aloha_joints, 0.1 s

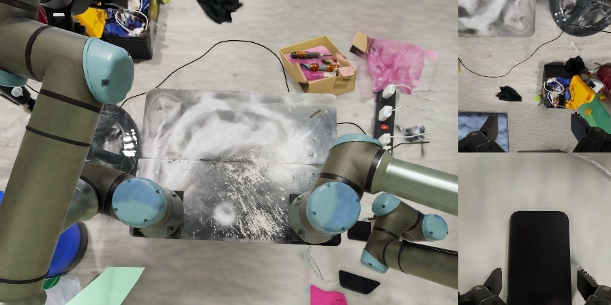R joints -27 -26 143 -197 -95 -21, -14 -506 -271, 2 20 -98, 99 -10 0, 88. L joints 72 -128 111 -104 -82 -15, 372 293 437, 51 0 -86, 0 100 0, 87. Camera -114 -3 981, 30 3 -95, 3 -100 -2
[1.263, -2.225, 1.944, -1.810, -1.424, -0.259, 1.00, -0.479, -0.449, 2.489, -3.439, -1.651, -0.360, 1.00]

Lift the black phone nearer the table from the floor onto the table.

[1.263, -2.225, 1.944, -1.810, -1.424, -0.259, 1.00, -0.479, -0.436, 2.484, -3.446, -1.652, -0.360, 1.00]
